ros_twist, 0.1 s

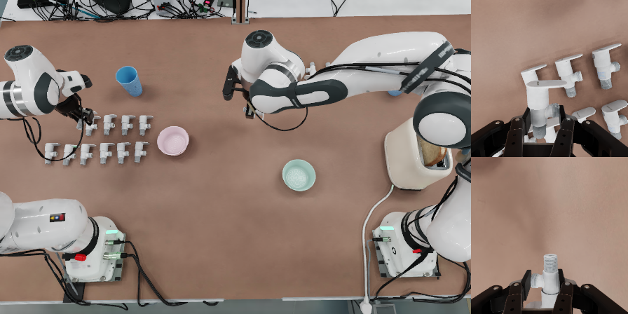R 435 -21 110, -2 1 -100, 98 -21 -2, 41. L 413 602 96, -3 2 -100, -26 -97 -1, 41. Camera -88 40 1025, 35 0 -94, -1 -100 -1

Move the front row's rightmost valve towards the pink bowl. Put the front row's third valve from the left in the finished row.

right_twist: {linear: {x: -0.033, y: 0.129, z: -0.041}, angular: {x: -0.01, y: 0.01, z: 0.33}}
right_gripper: {position: 0.001}
left_twist: {linear: {x: -0.003, y: 0.139, z: -0.036}, angular: {x: 0.02, y: 0.02, z: 0.41}}
left_gripper: {position: 0.001}
